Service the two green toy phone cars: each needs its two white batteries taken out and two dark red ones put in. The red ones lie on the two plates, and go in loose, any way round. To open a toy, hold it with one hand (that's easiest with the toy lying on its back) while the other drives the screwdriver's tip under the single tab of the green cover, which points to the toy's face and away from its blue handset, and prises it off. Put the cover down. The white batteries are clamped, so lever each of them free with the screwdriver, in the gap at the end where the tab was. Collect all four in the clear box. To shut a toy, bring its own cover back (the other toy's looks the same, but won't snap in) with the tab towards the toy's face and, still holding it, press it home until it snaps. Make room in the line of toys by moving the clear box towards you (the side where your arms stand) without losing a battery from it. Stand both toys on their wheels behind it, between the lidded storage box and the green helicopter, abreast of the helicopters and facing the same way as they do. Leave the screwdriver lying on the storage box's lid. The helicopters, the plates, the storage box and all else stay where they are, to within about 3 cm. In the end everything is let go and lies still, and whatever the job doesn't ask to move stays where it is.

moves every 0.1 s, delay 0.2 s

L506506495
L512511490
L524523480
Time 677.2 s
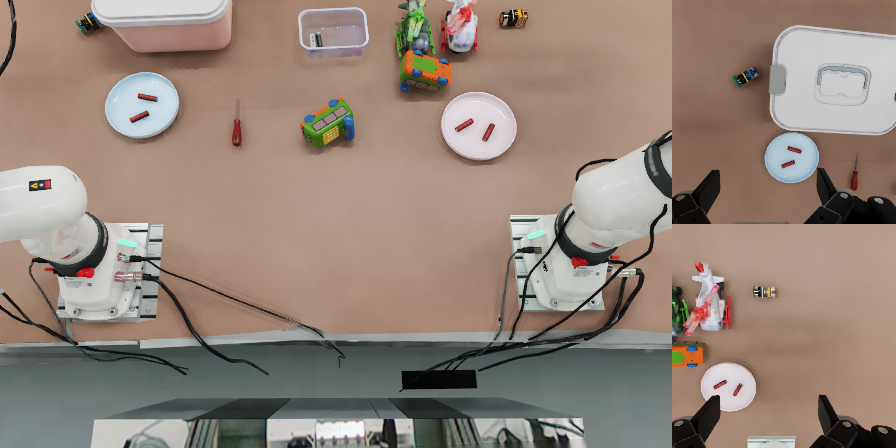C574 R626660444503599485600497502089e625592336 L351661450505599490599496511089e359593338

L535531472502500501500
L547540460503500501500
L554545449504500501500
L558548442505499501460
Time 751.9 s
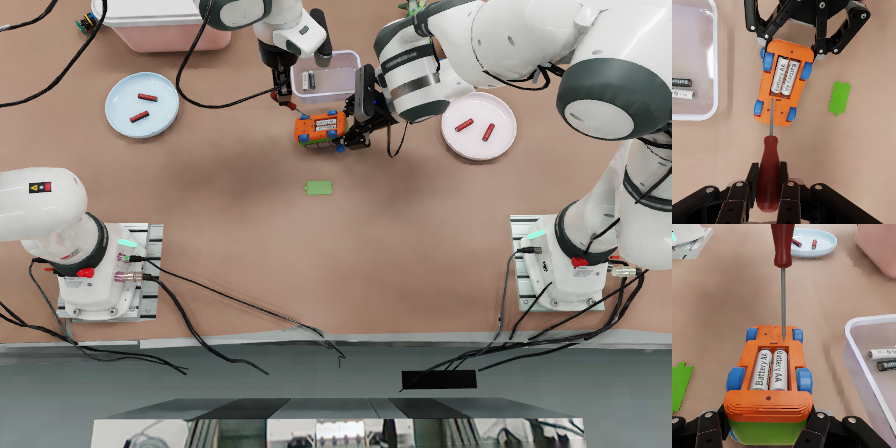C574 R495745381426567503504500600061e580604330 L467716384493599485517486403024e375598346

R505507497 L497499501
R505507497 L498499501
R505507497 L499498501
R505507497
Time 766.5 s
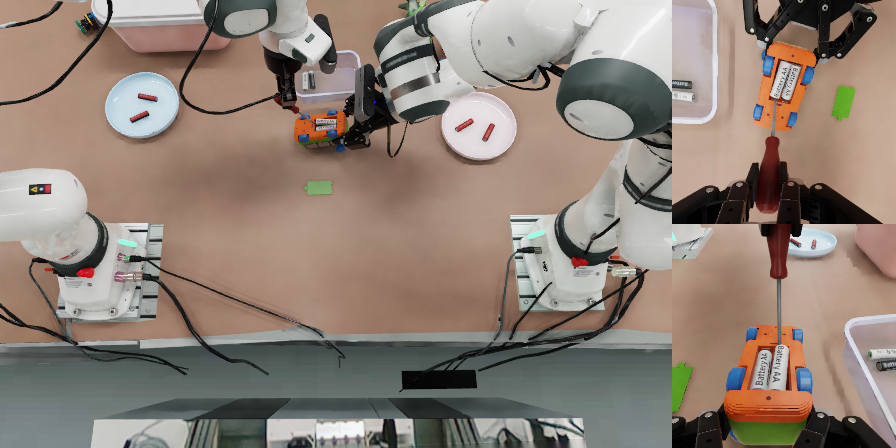C574 R495745381426567504504500600061e580604330 L469718384491599488519490402024e376599348

R505507497 L506507500
R505507497 L505505500
R505507497 L505503500
R505507497 L504502500
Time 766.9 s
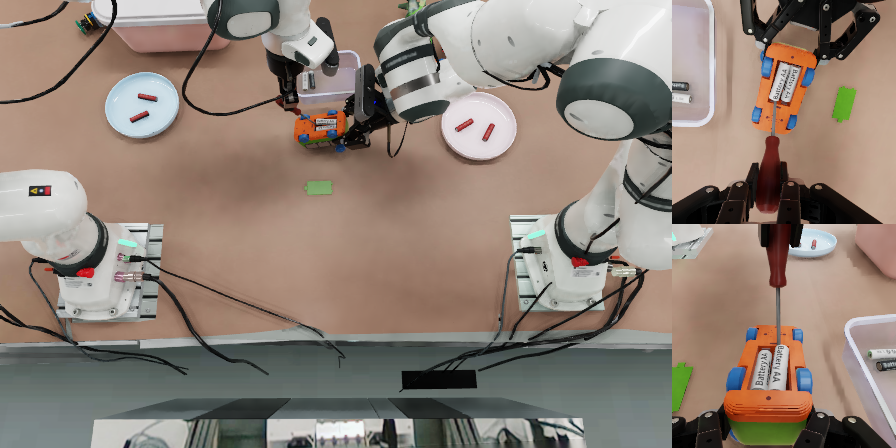C574 R495745381426567504504500600061e580604330 L470720384491599487519489402024e377600350

R505507497 L504502500
R505507497 L504502500
R505507497 L504502500
R505507497 L503501500
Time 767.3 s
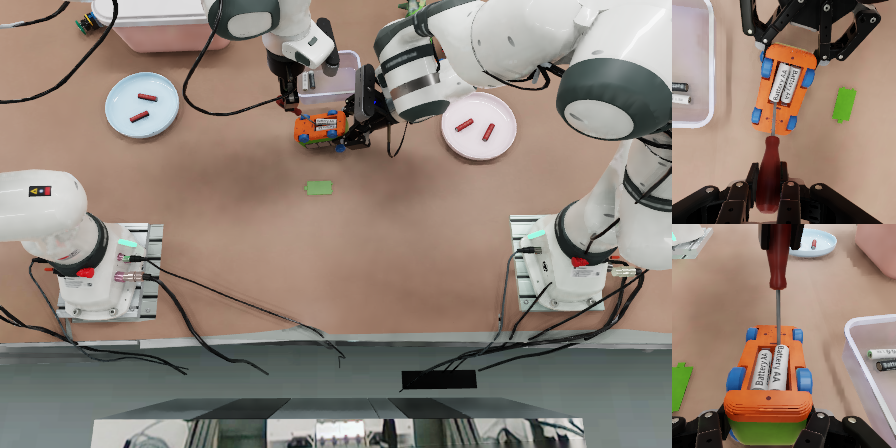C574 R495745381426567504504500600061e580604330 L470720384491599487519489402024e377601350

R505507497 L502500500
R505507497
R505507497
R505507497
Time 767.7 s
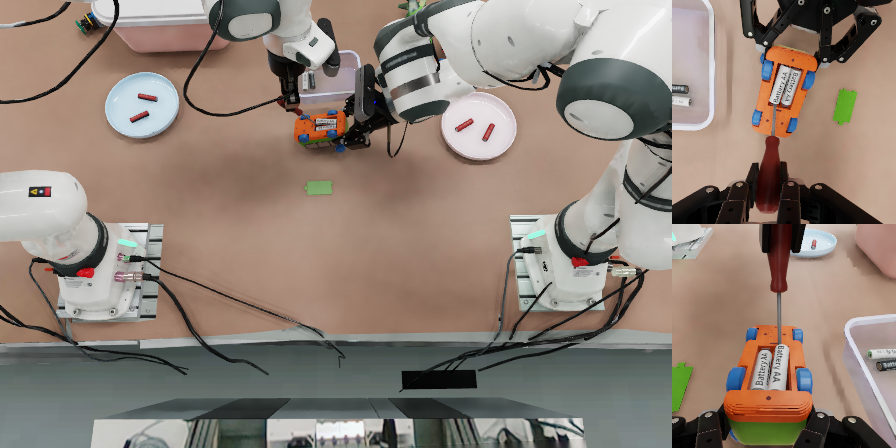C574 R495745381426567504504500600061e580604330 L471721384492599488519490402024e377601350

R505507497
R505507497 L499501499500500498490
R505507497 L497502499500500496490
R505507497 L495503498500500494490
R505507497 L493504498500500493490
R505507497 L491505498500500492490
R505507496 L491505497500500492490
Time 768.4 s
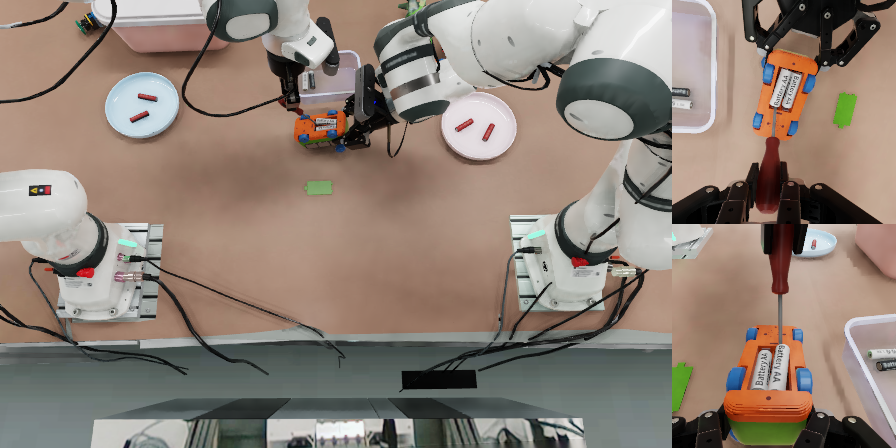C574 R495745381426567504504500600061e580604330 L471721384494599488519489402024e376601350

R505507496 L491505497500501492490
R505507496 L491505496500501492490
R505507496 L491505496500501492490
R505507496 L491505495500500492490
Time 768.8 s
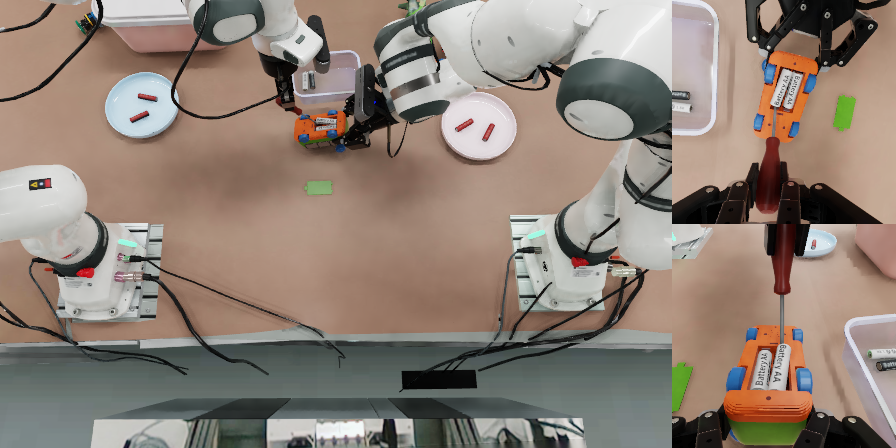C574 R495745381426567504504500600061e580604330 L470722385502599487518487403024e372600350

R505507496 L489505494500500493490
R505507496 L489505494500501493490
R505507496 L488505493501501494490
R505507496 L486505494500501495490
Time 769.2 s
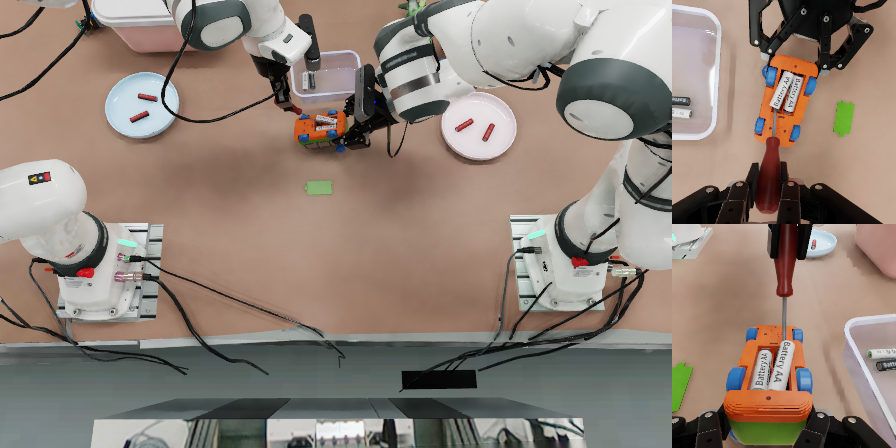C574 R495745381426567504504500600061e580604330 L469723385511599487517485403024e368599349

R505507496 L485505495500501495490
R505507496 L484505497500501496490
R505507496 L484505497500501495490
R505507496 L485505496500501495490
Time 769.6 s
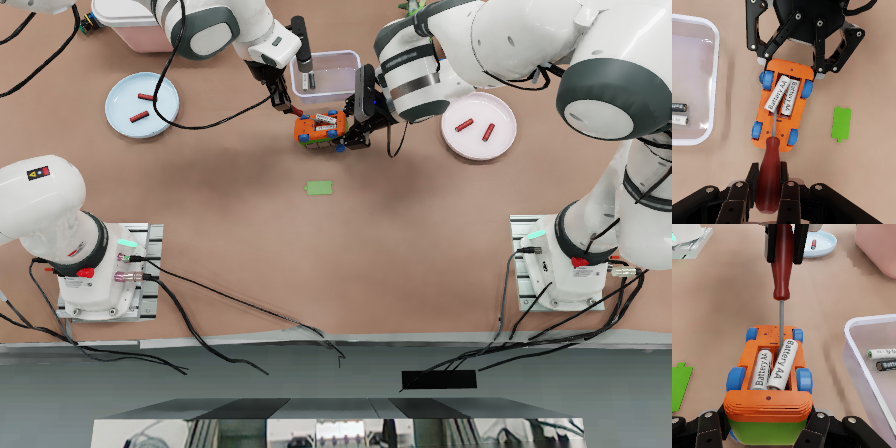C574 R495745381426567504504500600061e580604330 L469724385519597487516484403024e365598349

R505507496 L486506495500501495490
R505507496 L487506495499501495490
R505507496 L489507494498501494490
R505507496 L490507494498501494490
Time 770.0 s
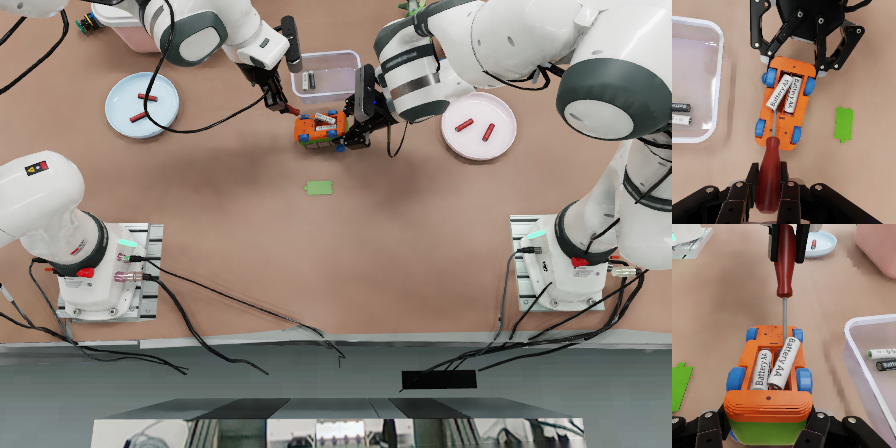C574 R495745381426567504504500600061e580604330 L467725385525596488515484402024e362598348

R505507496 L492507493497502493490
R505507496 L492506492497502492490
R505507496 L493506492497502492490
R505507496 L493506492497501492490
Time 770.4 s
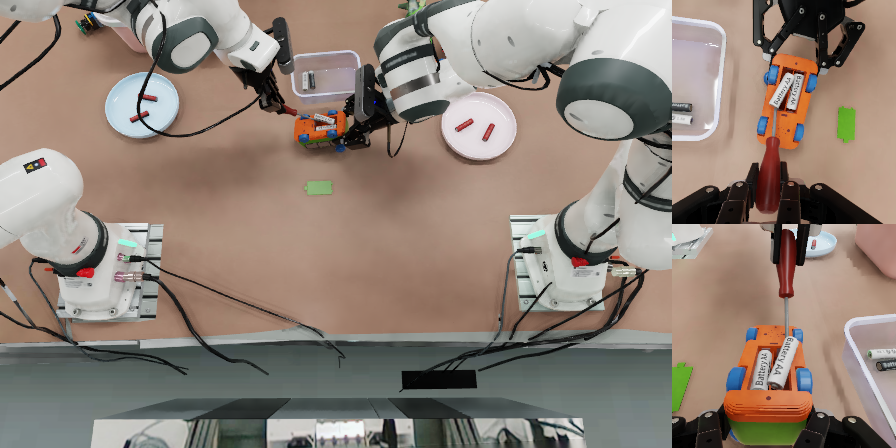C574 R495745381426567504504500600061e580604330 L465727386530595489514484402024e359599349

R505507496 L493506492497501492490
R505507496 L493506492497502492490
R505507496 L493506493497502492490
R505507496 L493506493498502492490
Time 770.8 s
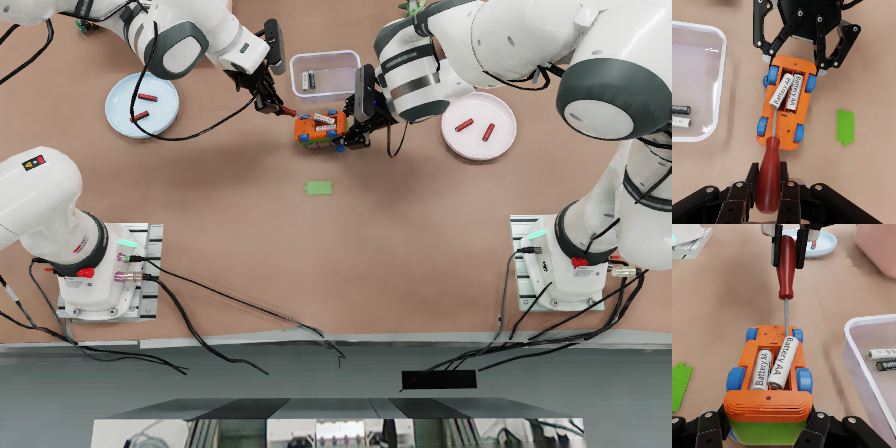C574 R495745381426567504504500600061e580604330 L464728386537592489513483402024e355600351

R505507496 L493507493498502492490
R505507496 L492508493498502493490
R505507496 L492508494498502493490
R505507496 L492508494498502493490
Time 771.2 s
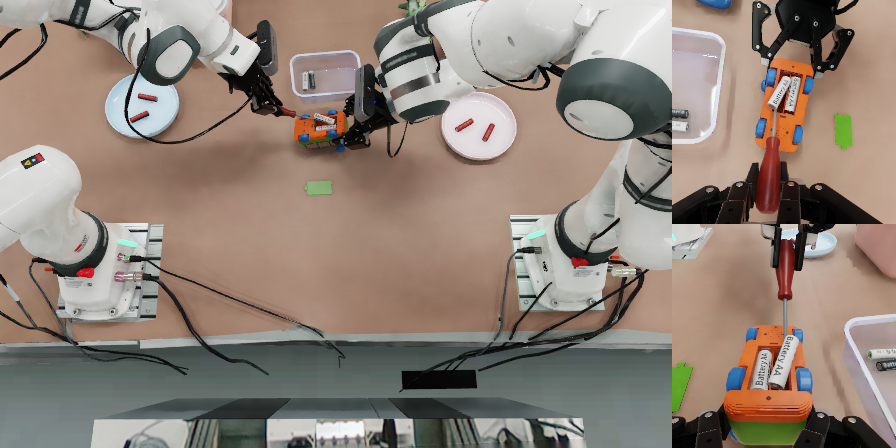C574 R495745381426567504504500600061e580604330 L464729386544589488511481402024e350603354

R505507496 L493506494499502495490
R505507496 L494505494499502497490
R505507496 L495503494
R505507496 L494503495
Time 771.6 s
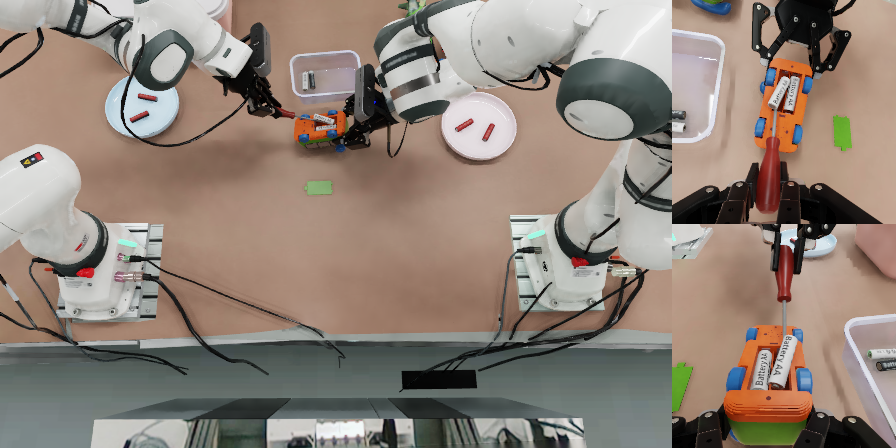C574 R495745381426567504504500600061e580604330 L463731385549586487510479403024e347605357

R505507496 L494503496
R505507496 L494503496
R505507496 L494503496
R505507496 L495502497
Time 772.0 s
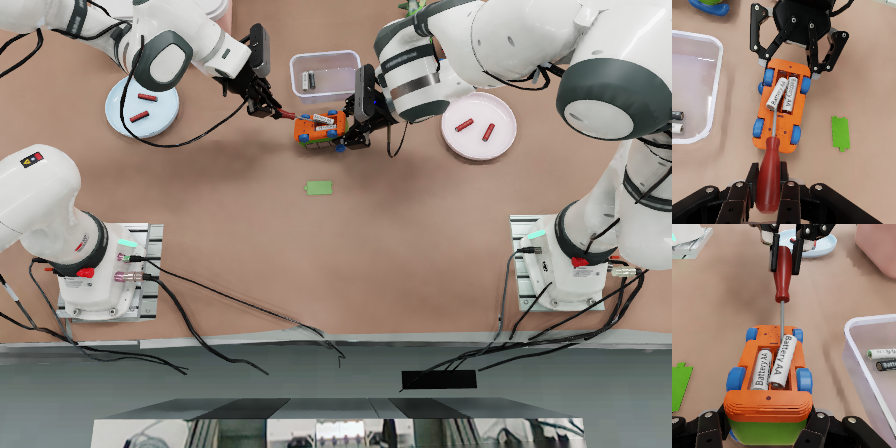C574 R495745381426567504504500600061e580604330 L463731385550586486509479403024e346606357

R505507496 L497500498
R505507496
R505507496
R505507496
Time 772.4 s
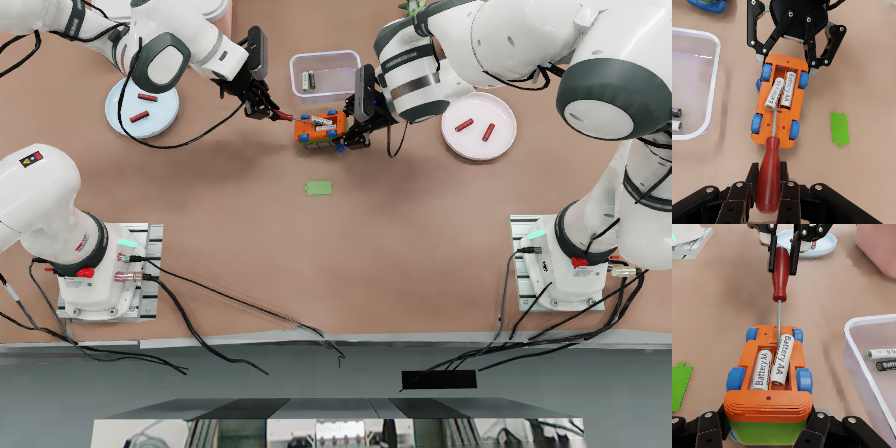C574 R495745381426567504504500600061e580604330 L462732384550586486508479403024e345606357

R505507496
R505507496
R505507496
R505507496
R505507496
R505507496
R505507496 L499499501500500502490
R505507496 L497497501500500503490
R505507496 L496496501500500505490
R505507496 L495495502500499506490
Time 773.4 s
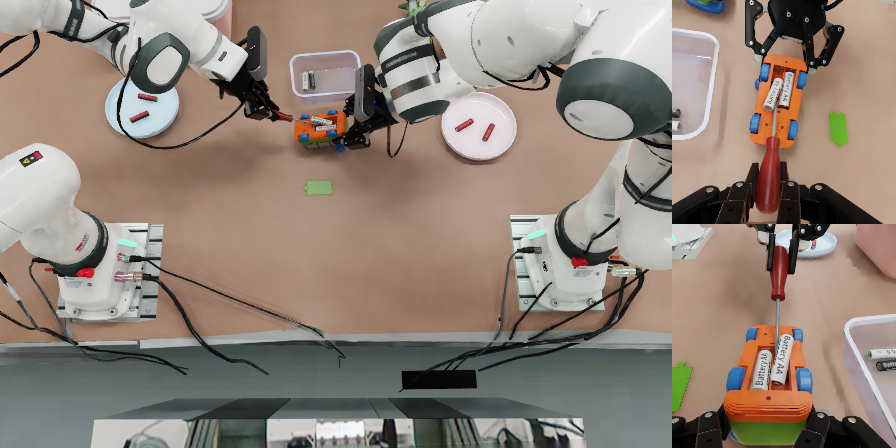C574 R495745381426567504504500600061e580604330 L462731384550586486508479403024e345606357

R505507496 L494495503501499508490
R505507496 L494494505501498510490
R505507496 L494493505502498512490
R505507496 L495491506503498514490
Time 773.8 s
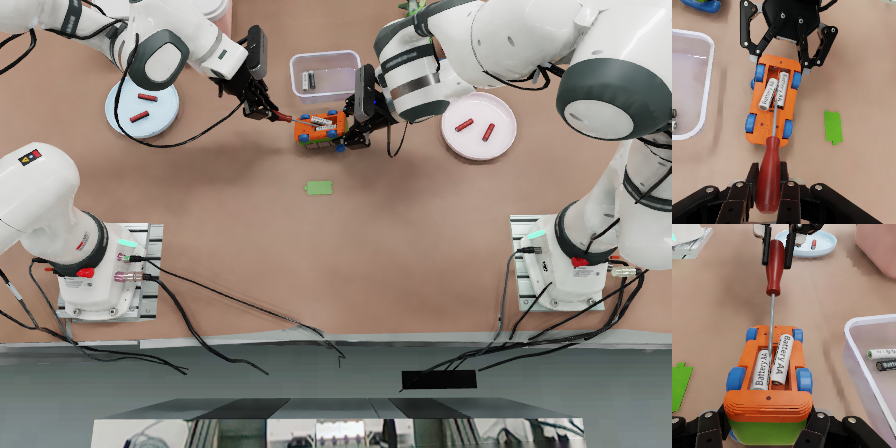C574 R495745381426567504504500600061e580604330 L461729383548586484507478403024e344605356

R505507496 L495490507503498516490
R505507496 L495489509504497517490
R505507496 L497488510504497518490
R505507496 L500486509504497519490
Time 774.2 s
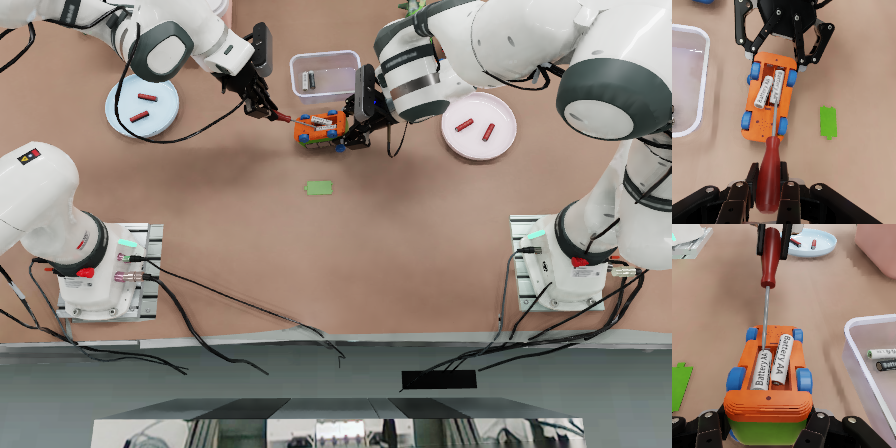C574 R495745381426567504504500600061e580604330 L461726382541590483508478403024e347602352

R505507496 L504484509504497522490
R505507496 L508481508505497523490
R505507496 L512479508505497524490
R505507496 L513477509506497524490
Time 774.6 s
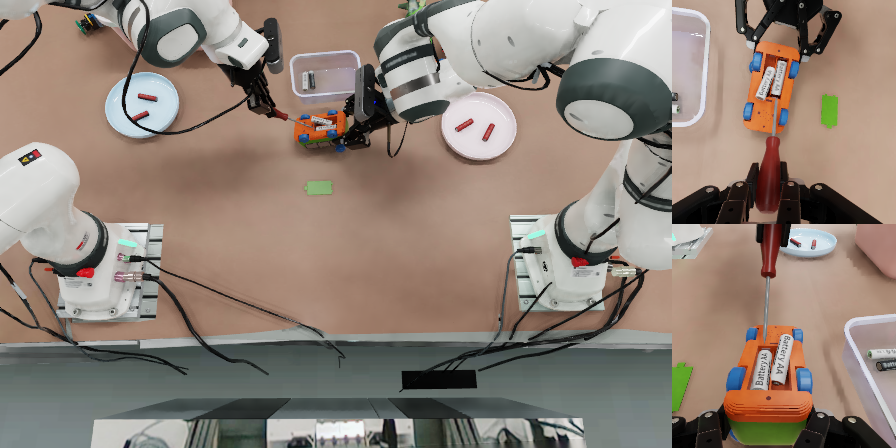C574 R495745381426567504504500600061e580604330 L461723382526595483511479403024e354598347

R505507496 L512477507506497522490
R505507496 L511477504506497520490
R505507496 L507479503506497516490
R505507496 L504483503505498513490
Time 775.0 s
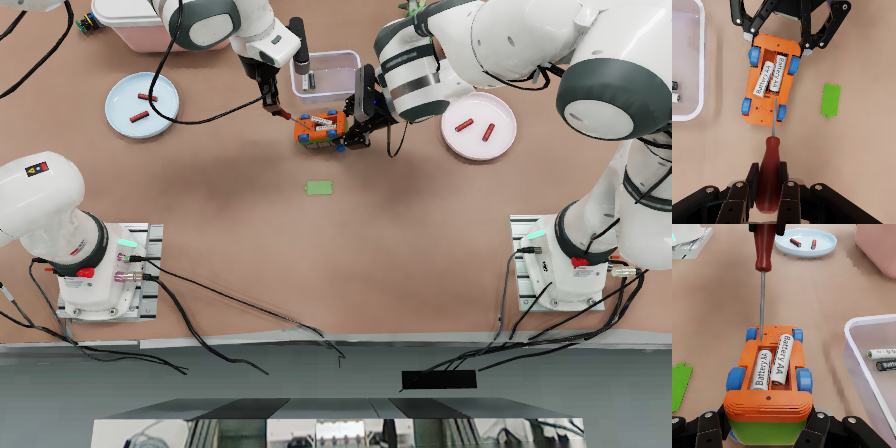C574 R495745381426567504504500600061e580604330 L464719380505599484515483403024e366596344

R505507496 L502487506504498508490
R505507496 L500490508504498505490
R505507496 L500492509503498503490
R505507496 L499493508503498503490
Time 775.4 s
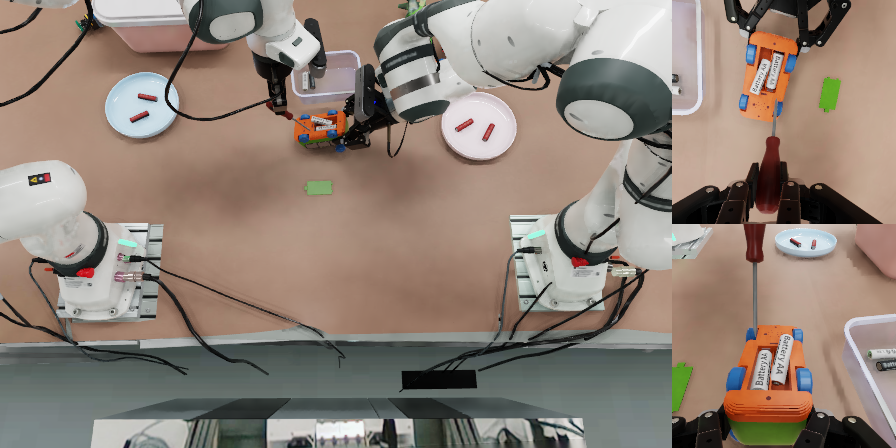C574 R495745381426567504504500600061e580604330 L466716379494599486517487402023e372596343

R505507496 L500493507503498503490
R505507496 L501493506503499503490
R505507496 L501494505503499502490
R505507496 L501495503503499502490
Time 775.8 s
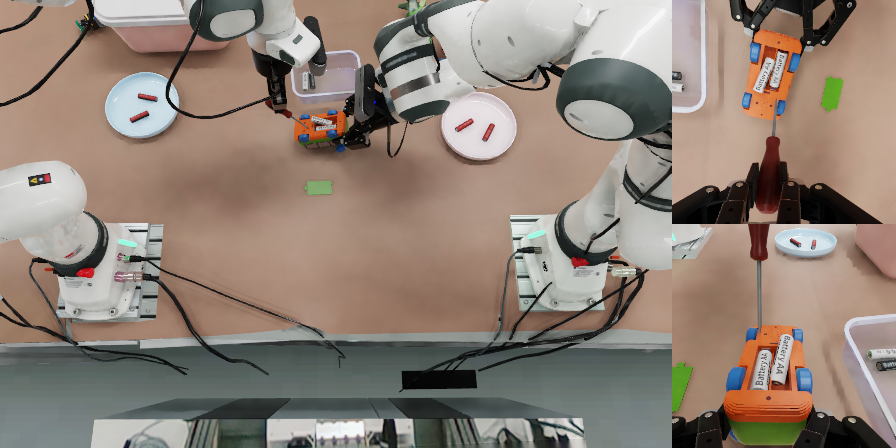C574 R495745381426567504504500600061e580604330 L465715380493599486519487403024e372596343

R505507496 L499497502
R505507496 L497499502
R505507496 L497500501
R505507496 L498501500
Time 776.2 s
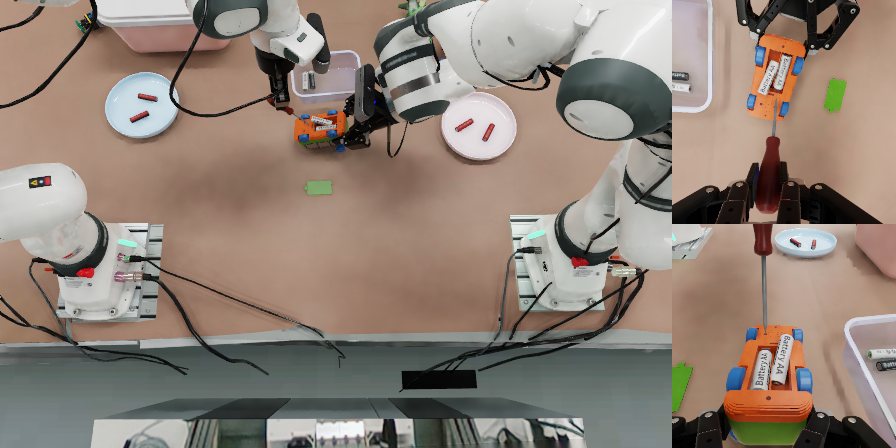C574 R495745381426567504504500600061e580604330 L466714381492599488520490402024e374596342

R505507496 L499502499
R505507496 L499502498
R505507496 L500502498
R505507496 L500502498
